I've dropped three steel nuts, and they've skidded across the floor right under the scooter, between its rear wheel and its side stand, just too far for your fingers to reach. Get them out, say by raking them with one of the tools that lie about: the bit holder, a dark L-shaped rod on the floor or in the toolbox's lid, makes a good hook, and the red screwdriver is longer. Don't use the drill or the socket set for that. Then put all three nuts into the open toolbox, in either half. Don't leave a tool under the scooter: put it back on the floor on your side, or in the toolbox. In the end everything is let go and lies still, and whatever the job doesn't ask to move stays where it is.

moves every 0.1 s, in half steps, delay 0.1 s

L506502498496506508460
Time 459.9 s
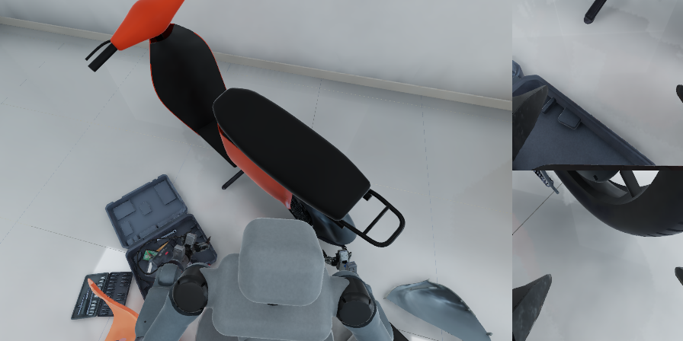C559 R603855347487559580598498518102e610752218 L434824357525558578595499470101e412740217

L512506497495512514460
L520506497491520521460
L524510495489524525460
L526504497489526527460
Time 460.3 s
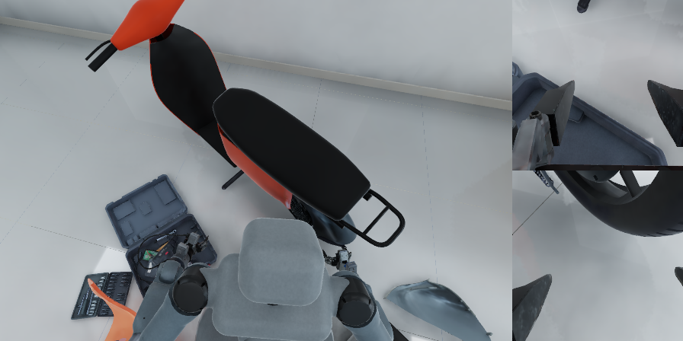C559 R603855347487559580598498518102e610752218 L436826355524565572592509461056e407738220

L528506496489526527470
L530504498489528527485
L530506496489526527495
L528506496489526527500
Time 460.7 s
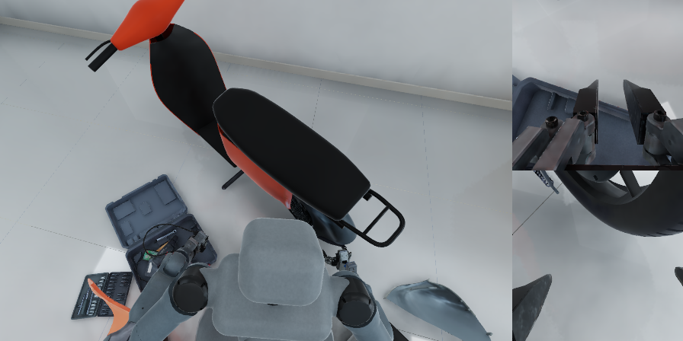C559 R603855347487559580598498518102e610752218 L439828354523575562581521446021e399735227

L530506496489526527500
L530506498489528527500
L532506496489528525500
L530506496489526525500
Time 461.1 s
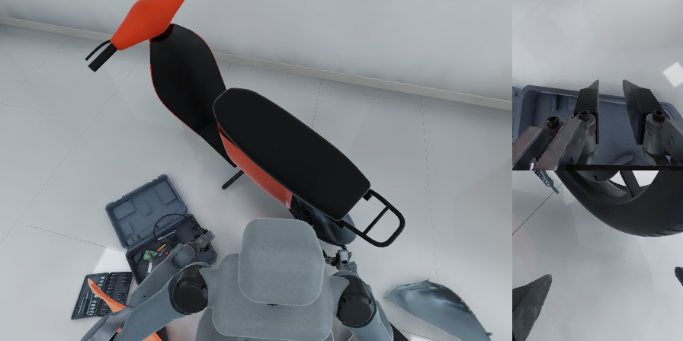C559 R603855347487559580598498518102e610752218 L444831353516585551562531428020e390734240

L532508496489528527500
L532508496493532520500e511538523
L522504497493516514500e603614436
L522504499493510516500e615622439
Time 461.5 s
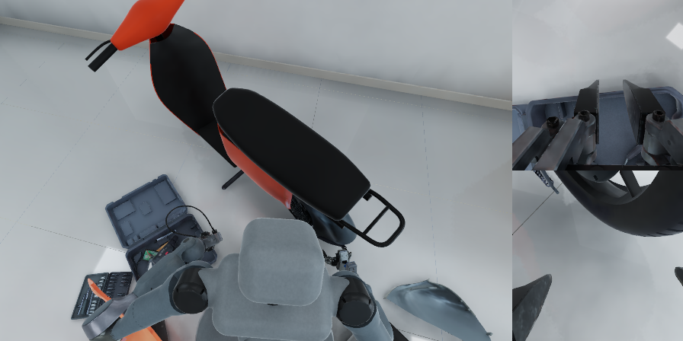C559 R603855347487559580598498518102e610752218 L448834351510590542539535415020e388739249

L526502503495518518500
L534504502497528520500
L532510496495532522500e498520540
L536512492495534520500e502522538
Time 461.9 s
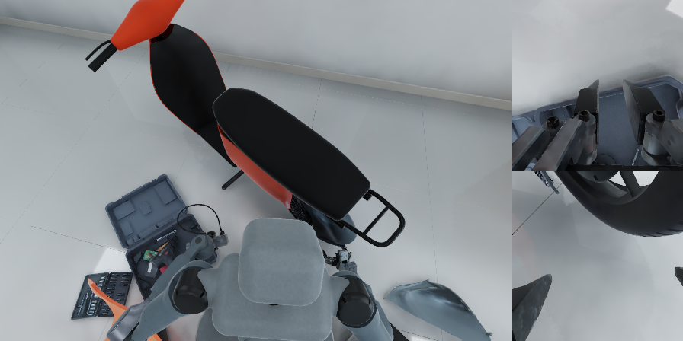C559 R603855347487559580598498518102e610752218 L451835351502592539524537410020e400753246

L534512496497534518500
L534514492497534518500
L530514494499536518500e511518517
L531516490499536516500e522522501
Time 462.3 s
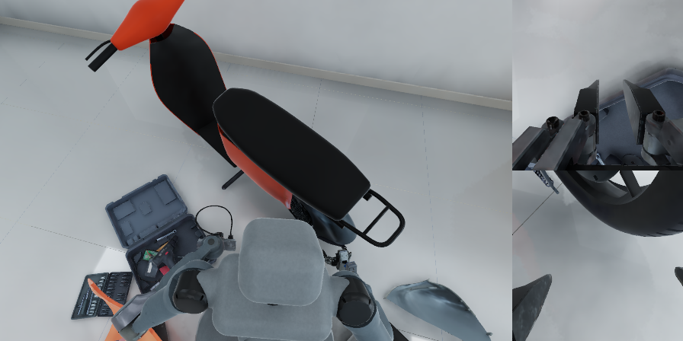C559 R603855347487559580598498518102e610752218 L457837349497593536496536407020e399756255

L533518488499534514500
L531516490501536514500
L530516490501536514500e506508508
L528516490499536514500e508510508
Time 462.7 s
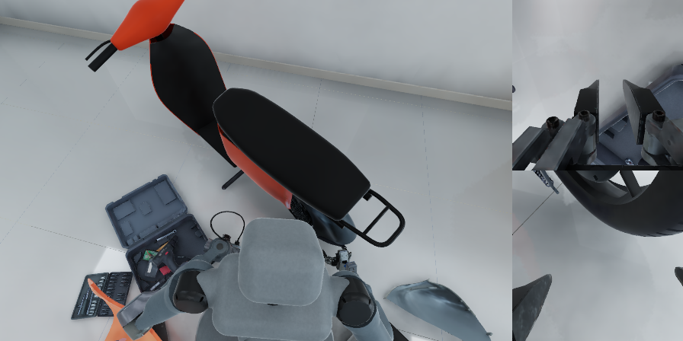C559 R603855347487559580598498518102e610752218 L464840348496592538464535413020e401759258

L529518488497536512500
L528516490497538512500
L525518489495538512500
L525518489495538510500
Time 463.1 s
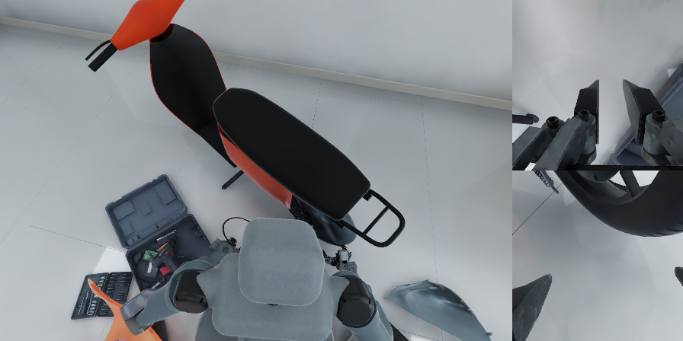C559 R603855347487559580598498518102e610752218 L469844345498593537439529426020e401760261

L523518489495538510500
L521518489495536510500
L521518489493536510500
L519520489490538509500
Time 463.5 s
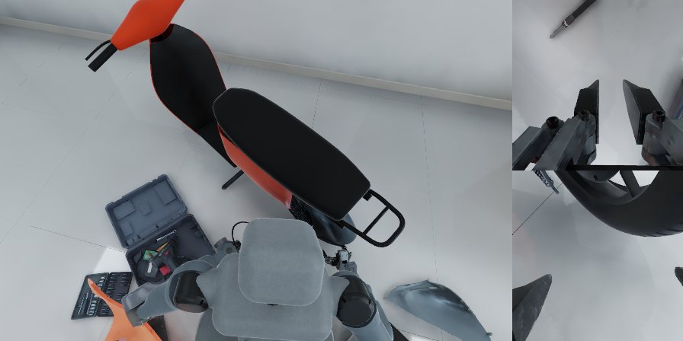C559 R603855347487559580598498518102e610752218 L474847343501594534422522442020e400760266

L520520491488538509500
L520520491488536509500
L521518489488536507500
L521518487486536507500
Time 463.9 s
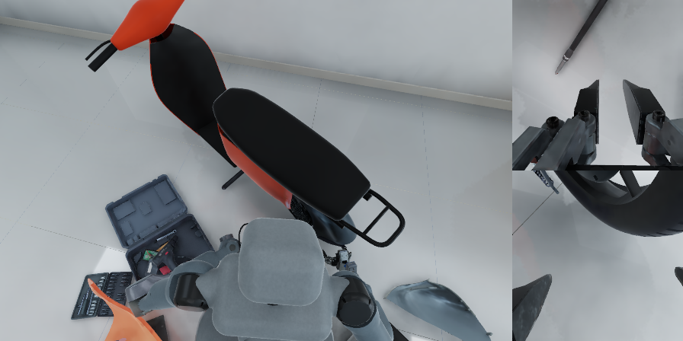C559 R603855347487559580598498518102e610752218 L478850340503597526408513464020e400761274

L519520489486536509500
L522520491488534507500
L521520489488534507500
L521520489486536507500
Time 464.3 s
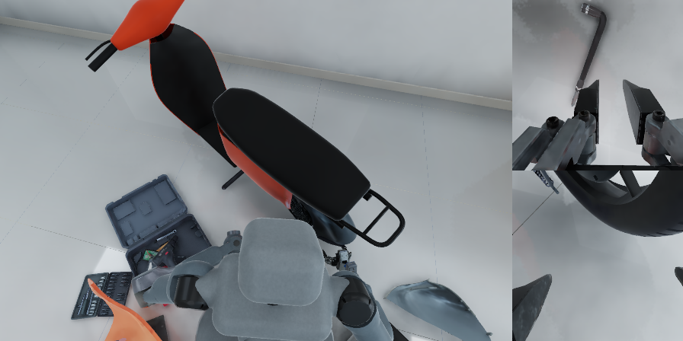C559 R603855347487559580598498518102e610752218 L482854337504599515401506489020e403763281

L523518489486536507500e514500569
L520518491488536509500e512494577
L512526499492530508500
L512532505494520504500
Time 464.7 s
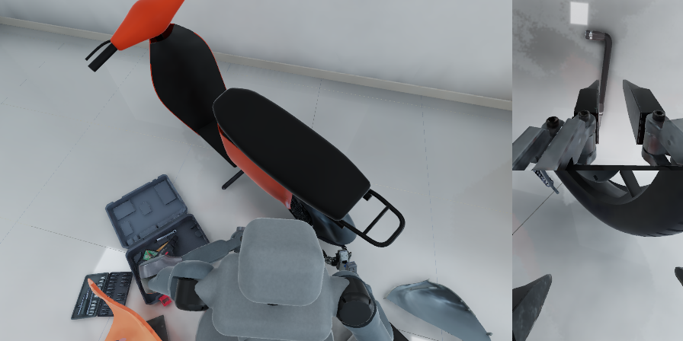C559 R603855347487559580598498518102e610752218 L486858334502600504401501517020e406764294

L510532503494512502500e513494549
L506522506496508502500e505486554
L499516510500506502500
L496516508
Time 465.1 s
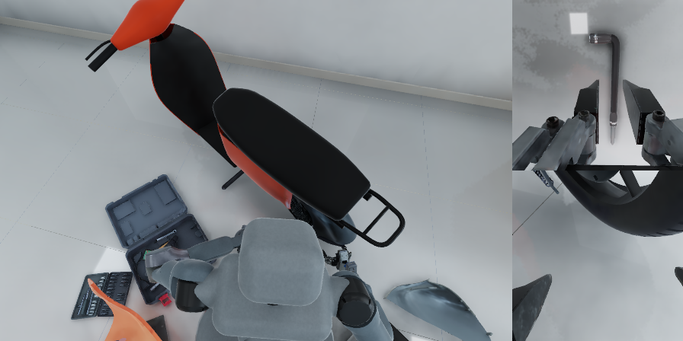C559 R603855347487559580598498518102e610752218 L489863335501600501403500525020e409763302

L498516506e502486534
L502514506e502482544
L497514512
L496514506
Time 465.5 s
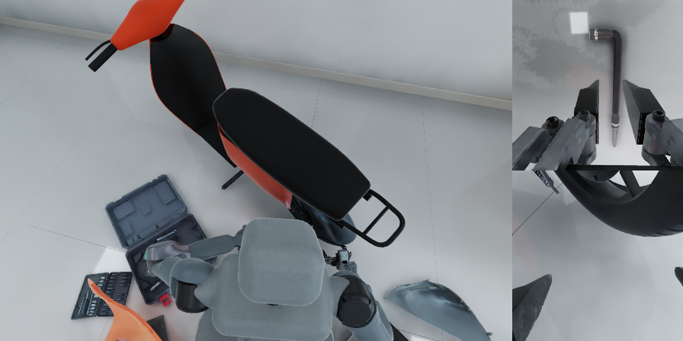C559 R603855347487559580598498518102e610752218 L489866336501600501403501526020e409761307

L498508504
Le503494516
Le501494516
hold
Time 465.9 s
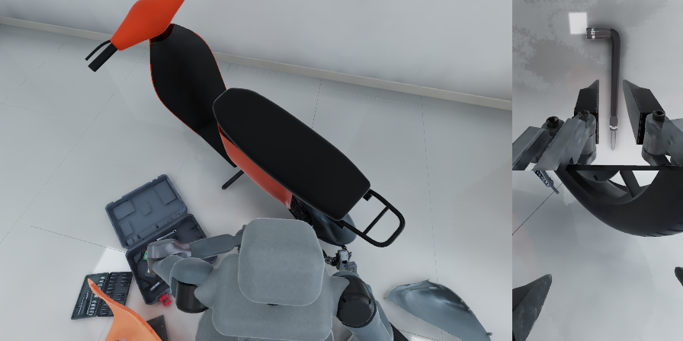C559 R603855347487559580598498518102e610752218 L489867336500600501403500526020e409761309

hold
hold
L498504504
L500508508
L501508510
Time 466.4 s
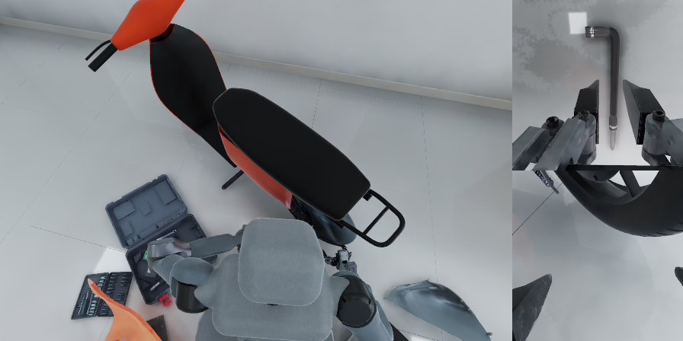C559 R603855347487559580598498518102e610752218 L488868337500600501403500526020e410760310

L505506510e508488530
L505508512e508486534
L501506514
L503506510
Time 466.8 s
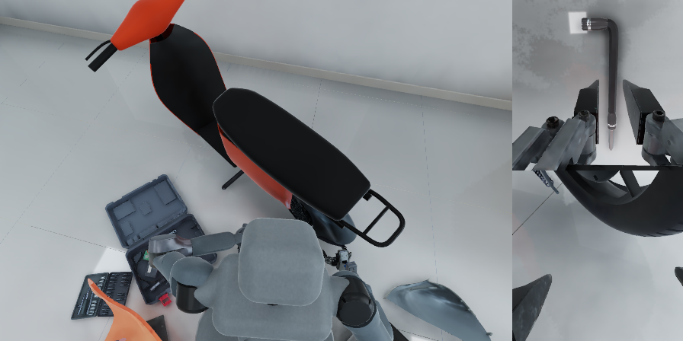C559 R603855347487559580598498518102e610752218 L488869339500600501403500526020e410759314

L507508510
L505506510e509492524
L503506510e508488528
L503506512
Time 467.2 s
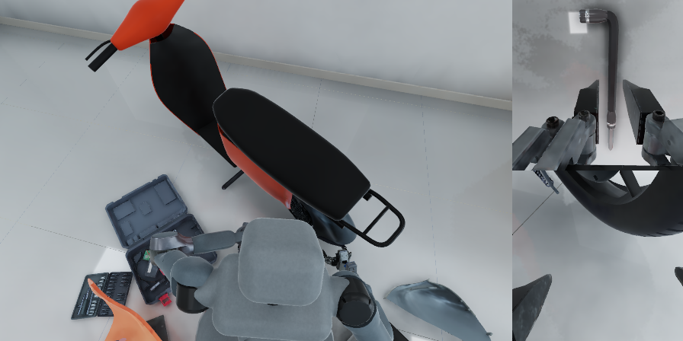C559 R603855347487559580598498518102e610752218 L489871340500600501403500525020e411758316

L503508510
L505508510
L505508510
L505506510e509492524
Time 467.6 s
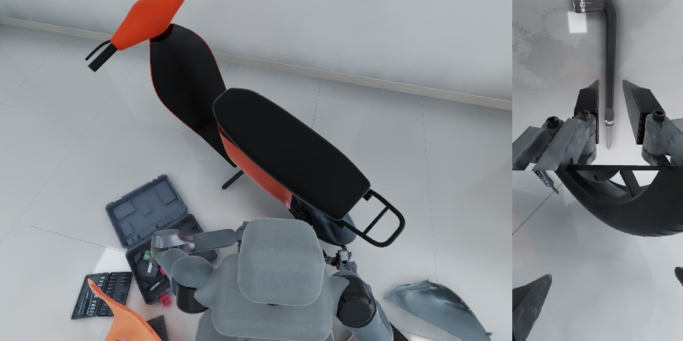C559 R603855347487559580598498518102e610752218 L489872342500600501403500525020e412757318

L505506510e509490526
L503508514
L503506510
L504508508
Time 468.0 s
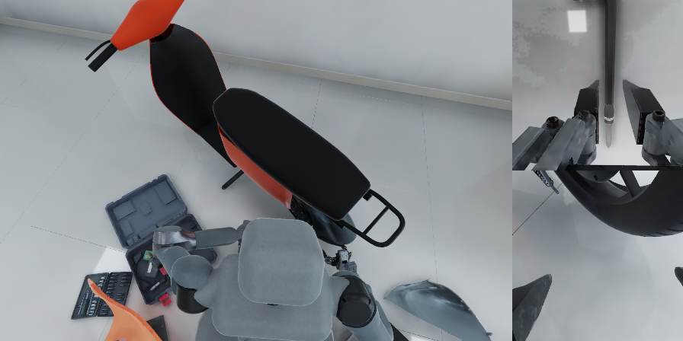C559 R603855347487559580598498518102e610752218 L489874344500600501403500525020e414756321

L505508510
L504508508e511492519
L504508508e511492523
L505510510
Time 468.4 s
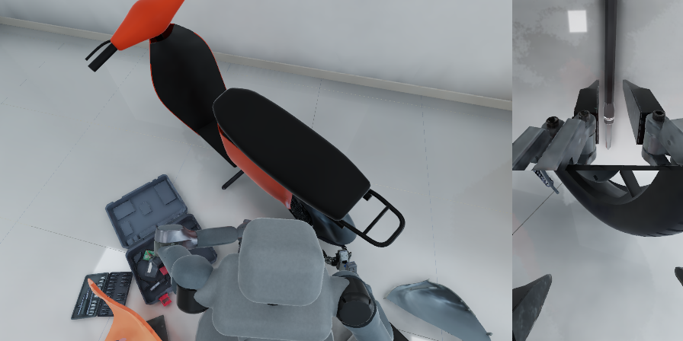C559 R603855347487559580598498518102e610752218 L489876346500600501403500525020e415756323

L504508506
L502506502
L504504502
L504504500
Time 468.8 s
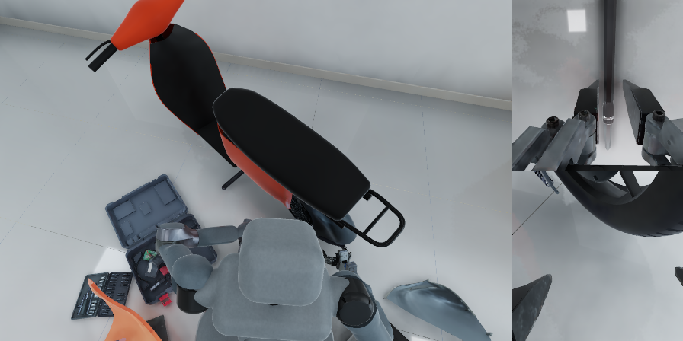C559 R603855347487559580598498518102e610752218 L489877347500600501403500525020e416755324

L504504498e507494516
L504504498e507492516
L502504502
L502504500
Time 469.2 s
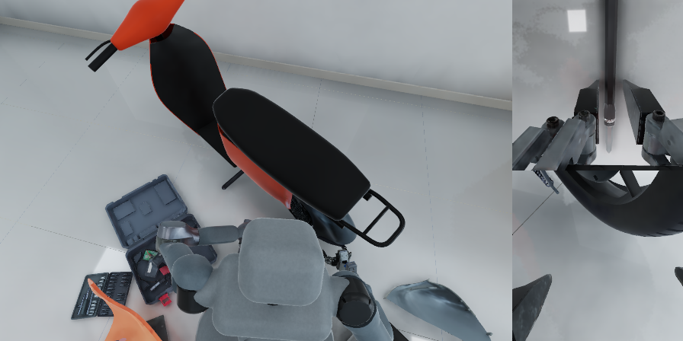C559 R603855347487559580598498518102e610752218 L490878347500600501403500526020e416755326

L500500500
hold
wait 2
L500500500500500500480
L500500500500500500480
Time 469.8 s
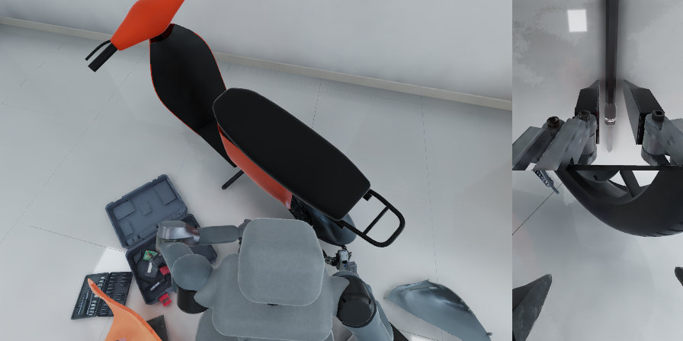C559 R603855347487559580598498518102e610752218 L490878347500600501403500526016e416755326

L502500500500500500488
L502500500500500500491
L500500500500500500491
L500500500500500500491
L500482500
L500466500
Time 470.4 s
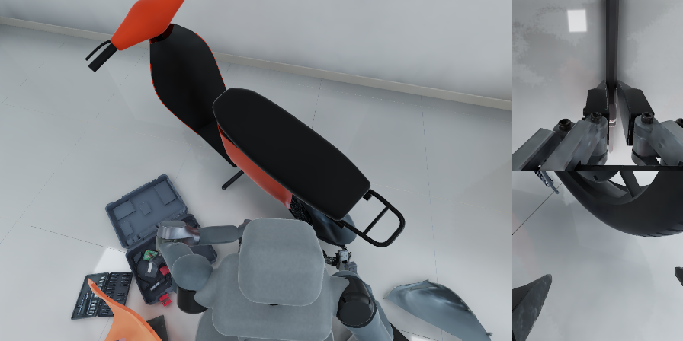C559 R603855347487559580598498518102e610752218 L490878347500600501403500526009e416755326

L504444502
L506432504
L507426510504494496491
L503426512506488496491
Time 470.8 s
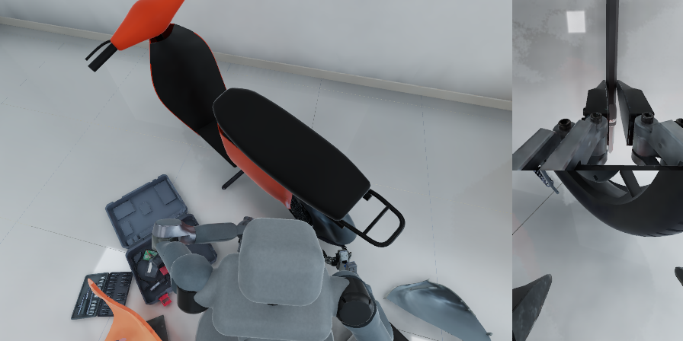C559 R603855347487559580598498518102e610752218 L489867347500600501403500524009e412751326

L499448520510478493491
L501468526514470491491
L495484524514466491491
L497488520512464491491
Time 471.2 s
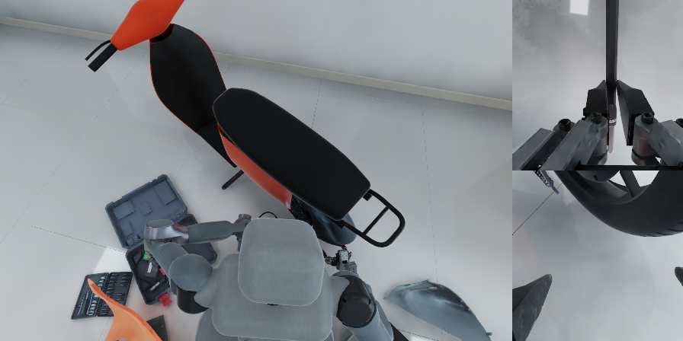C559 R603855347487559580598498518102e610752218 L489859351503600508400502510009e407748324

L497490522512464491491
L497490524514466491491
L495490522514466491491
L495490522511466489491
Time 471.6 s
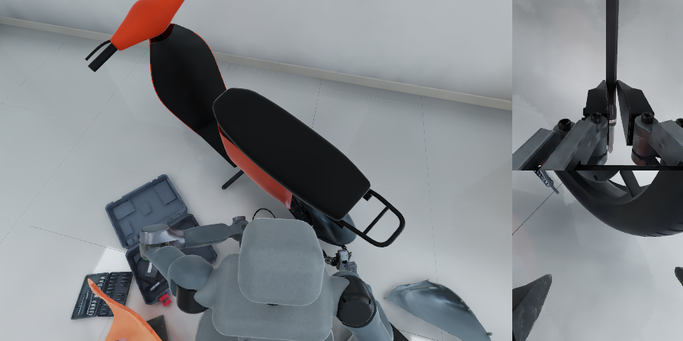C559 R603855347487559580598498518102e610752218 L488857357505598520402509481009e404749319

L495490524511466489491
L493490526512464491491
L495492524510464491491
L497492524509466489491
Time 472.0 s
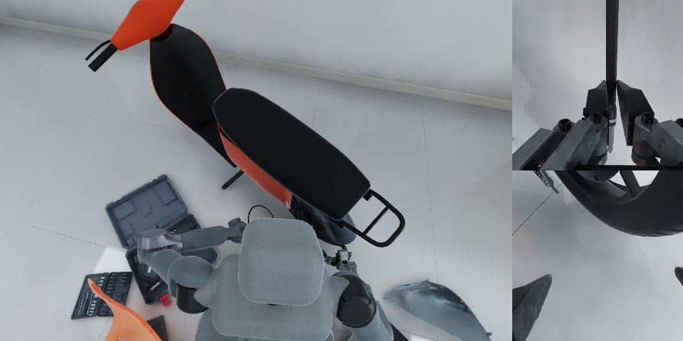C559 R603855347487559580598498518102e610752218 L486855363505596529411517458009e402751315

L497492526507466488491e500520472
L497494526505464488491e504524470
L498494530503462486491
L496496530503464486491
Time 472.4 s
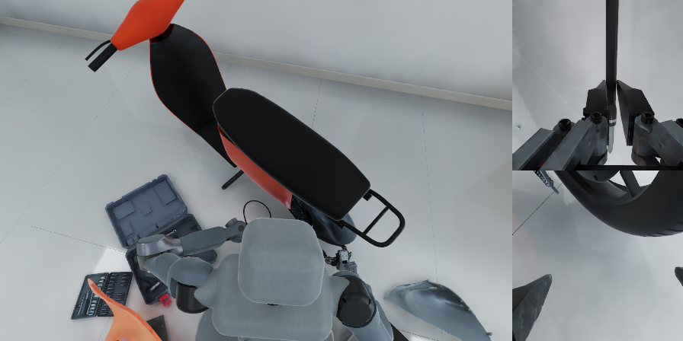C559 R603855347487559580598498518102e610752218 L486854368504594535427526437009e403754310

L492496533501464488491
L494498530499464486491e514530467
L496496534499464484491e516534461
L492500531497462482491
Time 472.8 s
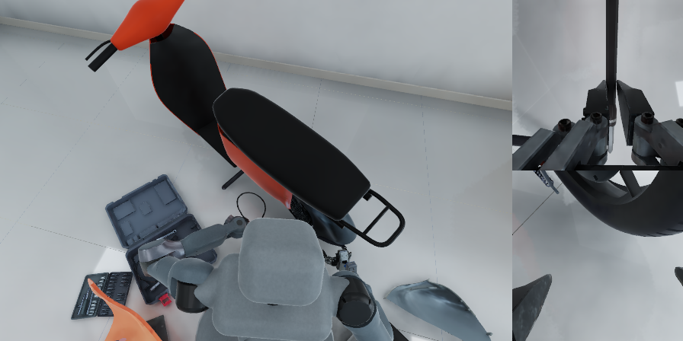C559 R603855347487559580598498518102e610752218 L485853374504593536448533421009e405758306

L492500533497464482491
L490500535497466482491
L492500533497466482491e526536458
L490500533497466480491e533542452
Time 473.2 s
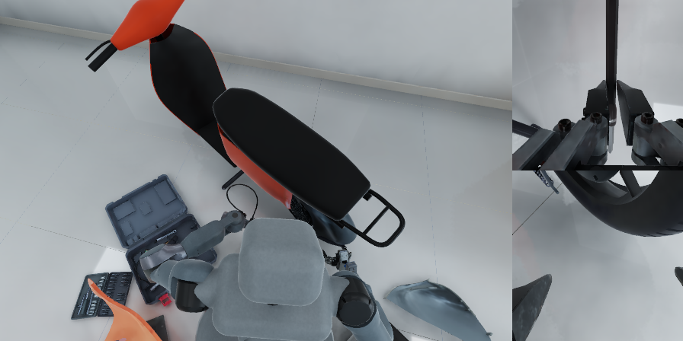C559 R603855347487559580598498518102e610752218 L484853380507593535470535411009e407762302

L491502527497466476491
L486502533499466478491
L490502533499468476491
L492502531501470474491e539534452
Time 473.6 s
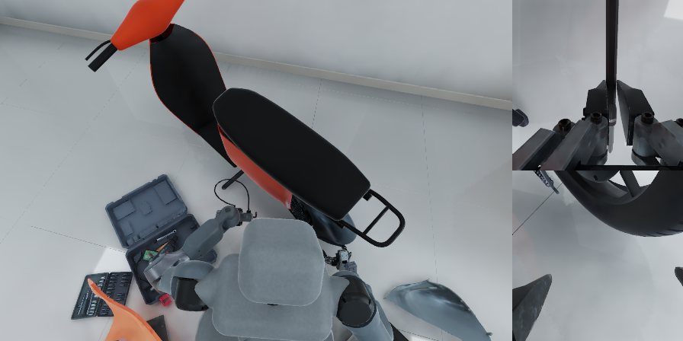C559 R603855347487559580598498518102e610752218 L483853387514592536501536407009e413769293

L488502531503470474491e545536445
L491504527502470472491
L488504529502472472491
L488504529504474472491
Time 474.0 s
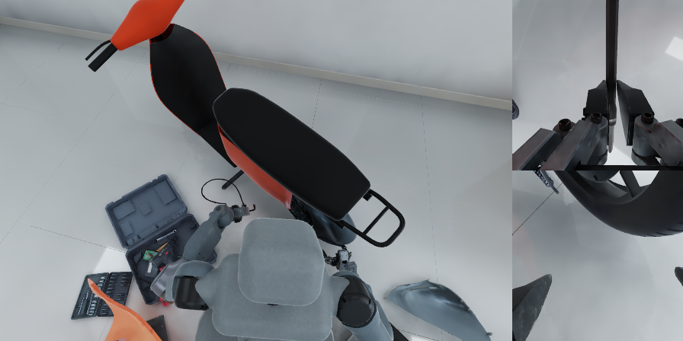C559 R603855347487559580598498518102e610752218 L482853394524588541527534410009e420775284

L487504527504474472491e544522457
L489504525504474472491e548522459
L491504525506474470491
L487506525508476469491
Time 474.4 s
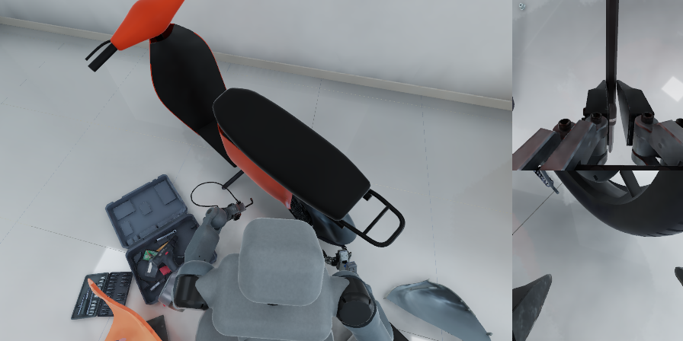C559 R603855347487559580598498518102e610752218 L482852399533581548546530416009e427778278

L487508523506476470491
L487508523506476470491
L487504525506476472491
L487508525504476472491
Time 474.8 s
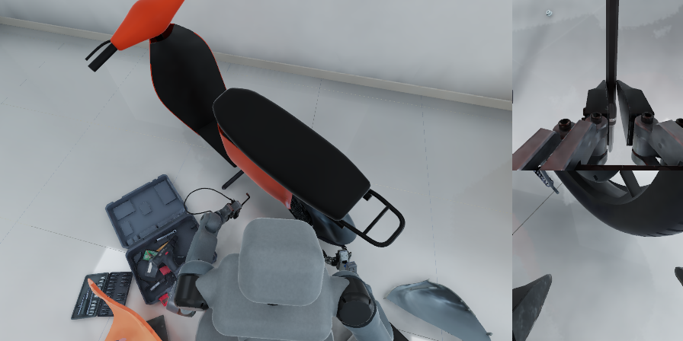C559 R603855347487559580598498518102e610752218 L481852405542569558565522427009e434781273

L489506525506476470491e516504495
L489506525506474470491e510502497
L489516525507478474491
L498524528505480474491
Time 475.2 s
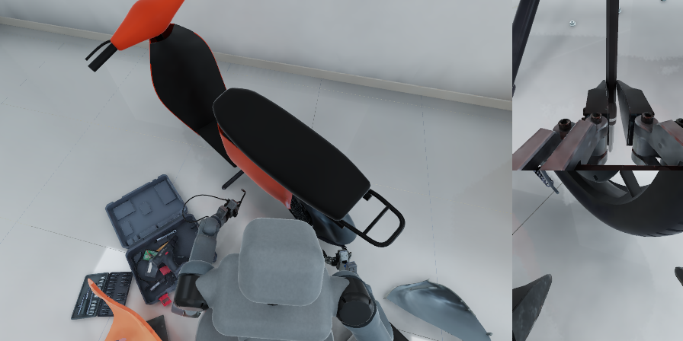C559 R603855347487559580598498518102e610752218 L480852411545555570581508442009e439782272

L502538530503486484491
L504544530502492492491e500500544
L507548526e489496549
L509550520
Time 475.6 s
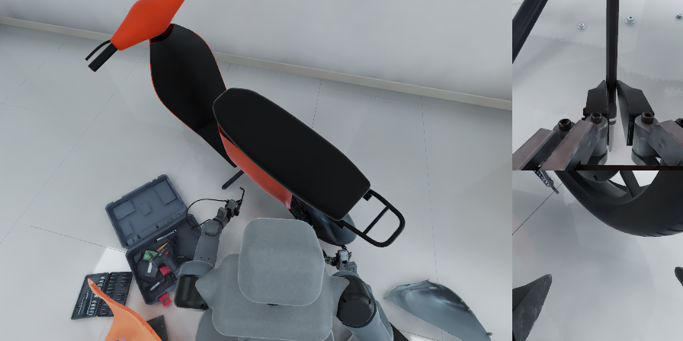C559 R603855347487559580598498518102e610752218 L480858416545548576586499449009e443783277

L509548518
L505554510
L502556502
L502554502e496494540
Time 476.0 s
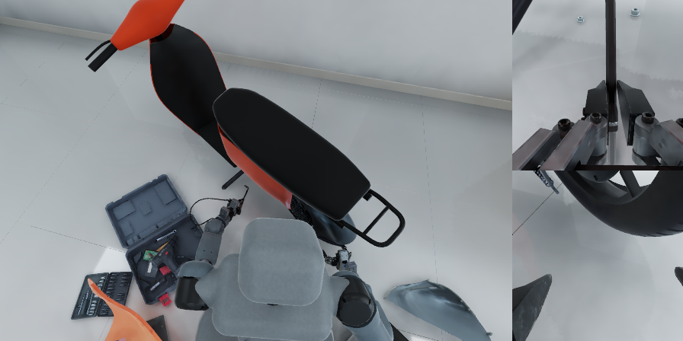C559 R603855347487559580598498518102e610752218 L483866421545547576586500449010e445783288

L504548504e494492542
L502544502
L498528498498500502514
L498514496498500502512
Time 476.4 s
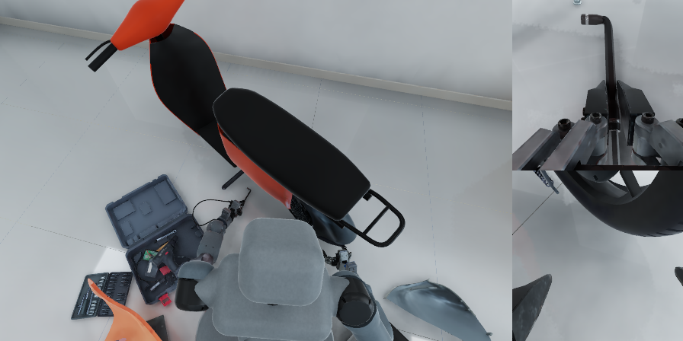C559 R603855347487559580598498518102e610752218 L484874422545548575586500449010e445781295

L500504498500500500510
hold
hold
hold
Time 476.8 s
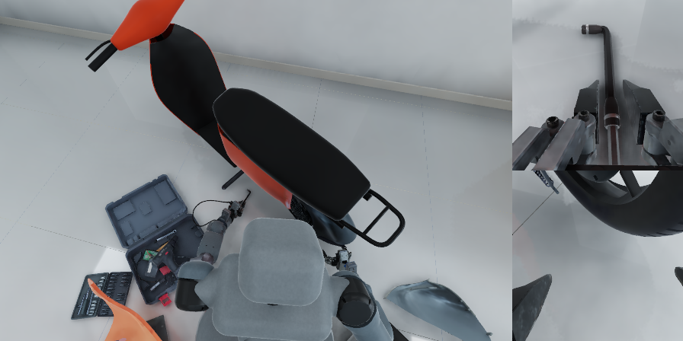C559 R603855347487559580598498518102e610752218 L483876422544549575586500449020e445781296

hold
L493498488
L487498477
L476502463
L474502463
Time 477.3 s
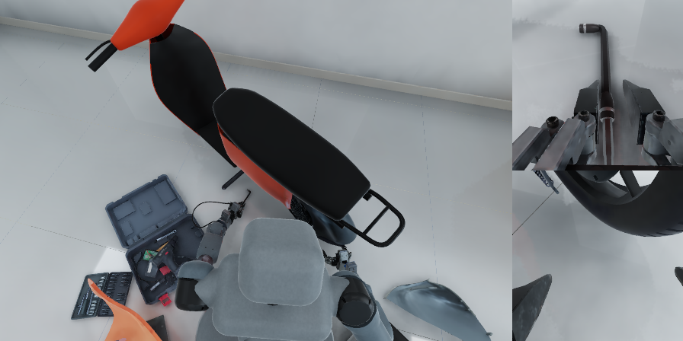C559 R603855347487559580598498518102e610752218 L482875419545548575586500449020e444782293

L483502475e469496478
L487502481e471496486
L489502481
L489504479
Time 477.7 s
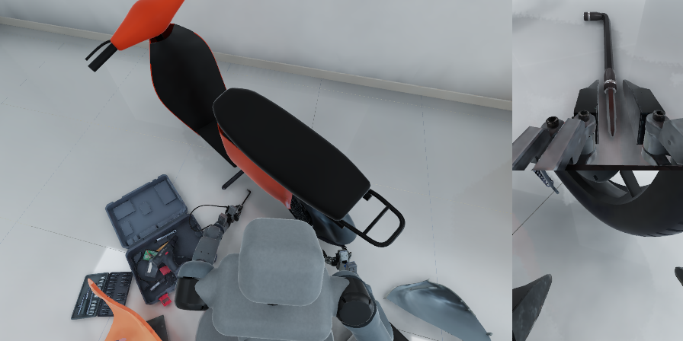C559 R603855347487559580598498518102e610752218 L479875415544548576586499450020e440782289

L489504483
L491502490
L492504492
L489506491
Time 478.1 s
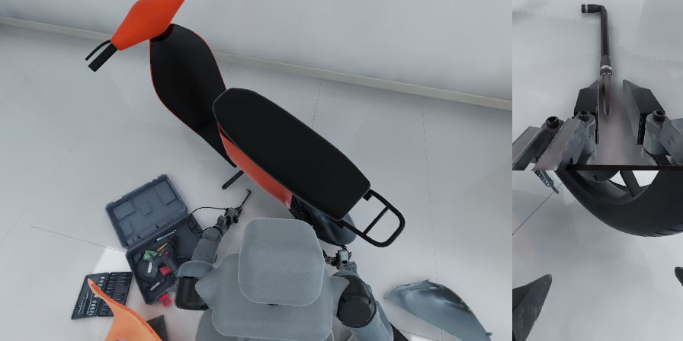C559 R603855347487559580598498518102e610752218 L478876412545548575586500449020e438781286

L487510487e482496499
L487512487e480494501
L493510490
L496508494
